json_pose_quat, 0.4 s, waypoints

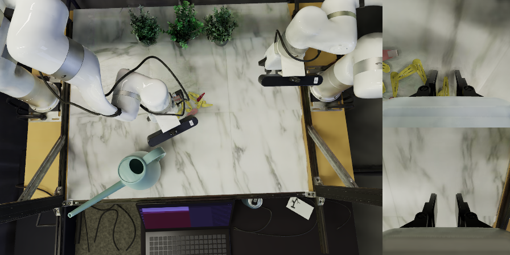R 31 -304 126, 0 0 -100, -1 -100 0, 25. L -91 82 15, 0 0 -100, -42 91 0, 23. Camera -310 -8 967, 17 -1 -98, -4 -100 0
{"right": {"position": [0.031, -0.304, 0.126], "rotation": [0.001, 1.000, -0.003, 0.001], "gripper": 0.025}, "left": {"position": [-0.091, 0.082, 0.015], "rotation": [0.001, -0.215, 0.977, 0.001], "gripper": 0.023}}

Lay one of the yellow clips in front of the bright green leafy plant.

{"right": {"gripper": 0.024}, "left": {"position": [-0.089, 0.081, 0.012], "rotation": [0.000, -0.216, 0.976, 0.001], "gripper": 0.022}}
